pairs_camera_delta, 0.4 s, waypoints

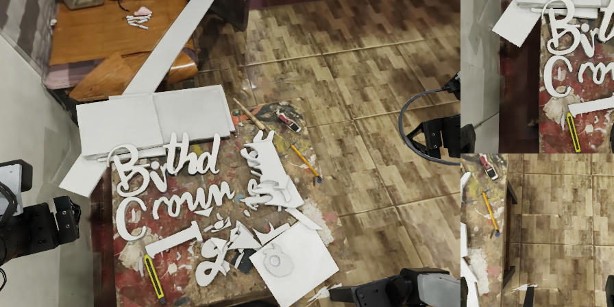R 385 -38 550, -12 -5 99, 97 -22 11, 98. L -308 107 488, -10 -4 99, 97 -22 9, 98. Camera 803, 0 -43 -90

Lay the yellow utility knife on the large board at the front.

L: position x=+15 y=+23 z=+25 rotation rx=-3.2 ry=+0.2 rz=-2.4 grip=-61
